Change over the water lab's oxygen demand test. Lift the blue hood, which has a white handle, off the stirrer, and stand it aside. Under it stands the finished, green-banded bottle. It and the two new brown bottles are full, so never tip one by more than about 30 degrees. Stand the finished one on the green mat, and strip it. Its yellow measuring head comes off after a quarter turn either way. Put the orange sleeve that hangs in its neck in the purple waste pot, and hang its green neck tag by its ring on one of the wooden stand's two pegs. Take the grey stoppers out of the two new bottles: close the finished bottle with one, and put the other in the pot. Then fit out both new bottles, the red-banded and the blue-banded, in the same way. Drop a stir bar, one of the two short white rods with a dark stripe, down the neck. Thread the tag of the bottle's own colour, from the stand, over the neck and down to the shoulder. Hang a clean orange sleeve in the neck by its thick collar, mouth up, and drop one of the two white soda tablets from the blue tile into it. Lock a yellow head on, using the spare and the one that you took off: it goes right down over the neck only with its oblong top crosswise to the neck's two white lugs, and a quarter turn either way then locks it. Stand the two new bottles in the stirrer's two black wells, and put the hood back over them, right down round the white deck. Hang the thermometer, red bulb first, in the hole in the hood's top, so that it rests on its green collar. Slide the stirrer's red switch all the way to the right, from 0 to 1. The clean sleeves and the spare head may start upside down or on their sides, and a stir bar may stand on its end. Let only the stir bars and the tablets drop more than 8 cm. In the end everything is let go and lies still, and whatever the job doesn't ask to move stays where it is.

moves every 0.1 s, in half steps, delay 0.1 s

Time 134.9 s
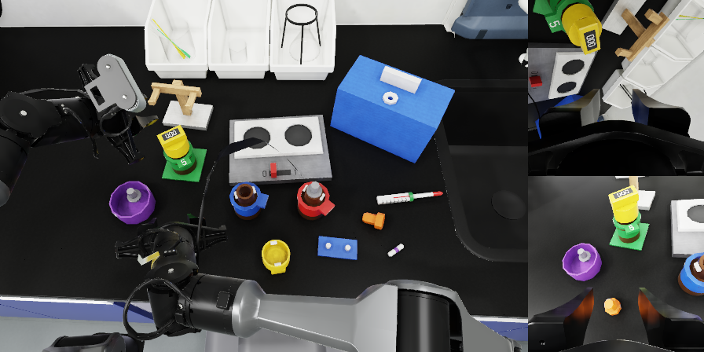C561 R453645310470568567595519523051 L446620353539567563455454576034

R465570485506474479500 L498496502
R471560489505478486500 L498496502
R475548494503484490500 L498496502
R482540500503488492500 L498496502
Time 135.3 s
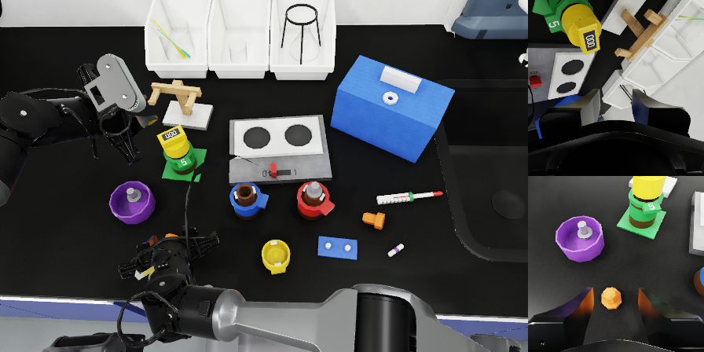C561 R449658309472569566594505535051 L446620354539567564454454576034

R486522499502492496500 L498496502
R490508499500494500500 L498496502
R490498497 L498496502
R492496497 L500496502
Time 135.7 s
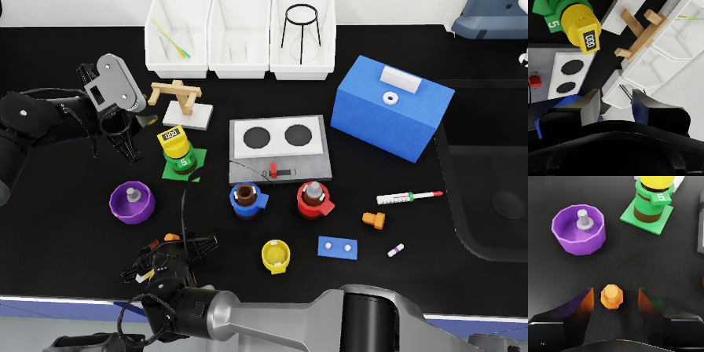C561 R448663309472570566593501537051 L446619354539567564454454576034

R492496497 L500496502
R494496497
R494496497
R494496497
R494496497
R494496497
R494498497
R494496497
R494496497
R494496497
R494492497
R493486495
R493488495
